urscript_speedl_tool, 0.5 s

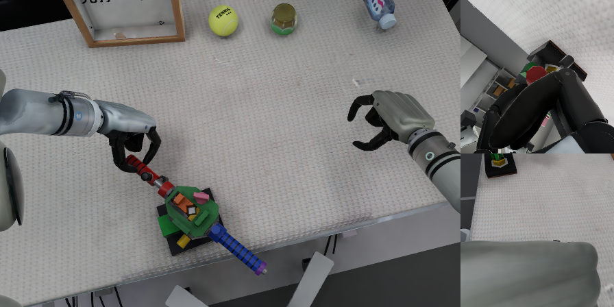R 242 686 281, -70 71 -7, -10 0 100, 43, tips -18 92 116, -33 128 136, -29 87 77, -41 86 60, -60 81 54. L -159 666 202, 33 60 -73, 56 50 66, 20, tips 16 95 109, 41 112 136, 36 84 80, 49 85 63, 64 81 53. Camera 770, 0 95 32, 100 0 0

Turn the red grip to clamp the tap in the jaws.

speedl(in_tool([0.000, 0.000, 0.000, 0.00, 0.00, 0.00]), a=5) # right
rq_move(137) # right
set_thumb([0.000, 0.000, 0.000]) # right
set_index([0.000, 0.000, 0.000]) # right
set_middle([0.000, 0.000, 0.000]) # right
set_ring([0.000, 0.000, 0.000]) # right
set_little([0.000, 0.000, 0.000]) # right
speedl(in_tool([0.000, 0.001, 0.001, -0.19, -0.01, 0.20]), a=5) # left
rq_move(255) # left
set_thumb([0.000, 0.000, 0.000]) # left
set_index([0.000, 0.000, 0.000]) # left
set_middle([0.000, 0.000, 0.000]) # left
set_ring([0.000, 0.000, 0.000]) # left
set_little([0.000, 0.000, 0.000]) # left
